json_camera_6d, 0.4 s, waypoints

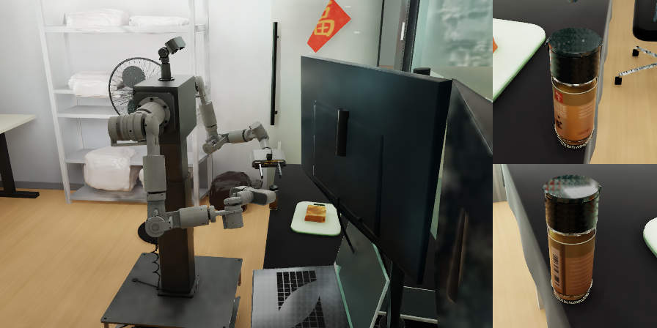R 85 115 1846, 43 -5 90, 89 14 -42, 76. L 113 52 1982, 7 57 -82, -100 3 -7, 75. Camera 856, 0 -94 -34
{"right": {"position": [0.085, 0.115, 1.846], "rotation": [0.104, -0.988, -0.111, 0.895, 0.142, -0.423], "gripper": 0.076}, "left": {"position": [0.113, 0.052, 1.982], "rotation": [0.020, -0.820, -0.571, -0.997, 0.026, -0.072], "gripper": 0.075}}

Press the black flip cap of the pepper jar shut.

{"done": true}
